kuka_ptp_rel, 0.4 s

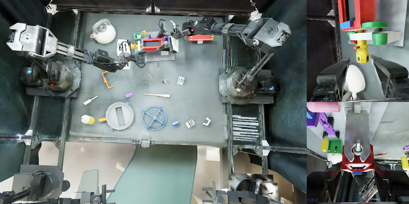R joints -38 10 33 88 34 -116, 183 -35 106, -9 80 -59, -99 -11 -1, 52. L joints 1 9 34 66 53 -42, 172 108 93, 74 -20 -64, -66 -6 -75, 42. Camera -291 -28 1016, 18 0 -98, 4 -100 0

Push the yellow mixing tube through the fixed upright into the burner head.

R: PTP_REL {A1 0.16, A2 0.03, A3 0.15, A4 0.37, A5 -0.12, A6 -0.32}
R: GRIP(10.6)
L: PTP_REL {A1 -0.08, A2 0.07, A3 0.01, A4 0.01, A5 0.05, A6 -0.07}
